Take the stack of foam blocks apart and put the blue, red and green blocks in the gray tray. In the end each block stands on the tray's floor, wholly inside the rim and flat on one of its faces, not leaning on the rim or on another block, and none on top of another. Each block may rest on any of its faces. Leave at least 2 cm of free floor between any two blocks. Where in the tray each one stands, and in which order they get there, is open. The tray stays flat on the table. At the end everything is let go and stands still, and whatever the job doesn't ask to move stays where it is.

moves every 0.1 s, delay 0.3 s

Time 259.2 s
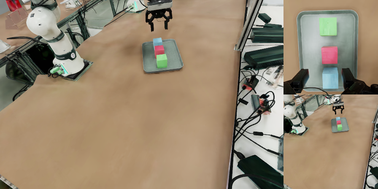C549 R513617474500600500400500496064e404499460

hold
hold
hold
hold
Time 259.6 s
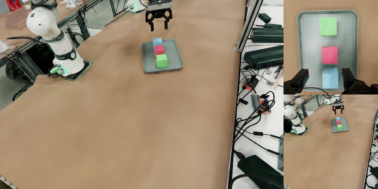C549 R513617474500600500400500496064e404499460

hold
hold
hold
hold
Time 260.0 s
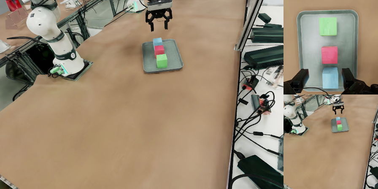C549 R513617474500600500400500496064e404499460

hold
hold
hold
hold
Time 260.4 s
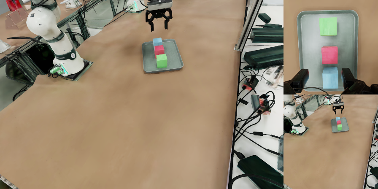C549 R513617474500600500400500496064e404499460

done
